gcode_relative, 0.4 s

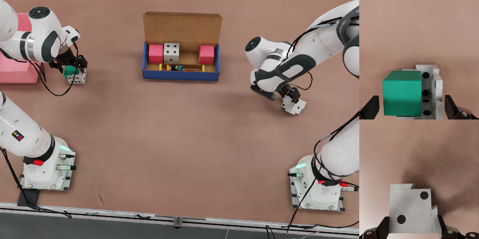R 314 -448 48, -19 -63 -75, 65 49 -58, 68. L 366 501 56, -1 -1 -100, 8 -100 1, 89. Camera -302 3 1166, 39 1 -92, 7 -100 2

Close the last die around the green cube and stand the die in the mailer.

T1 G91 G1 X0.0 Y0.0 Z0.0 A0.0 B0.0 C0.0 S27.4
T2 G91 G1 X-0.3 Y-0.1 Z-3.0 A0.0 B0.0 C0.0 S88.8
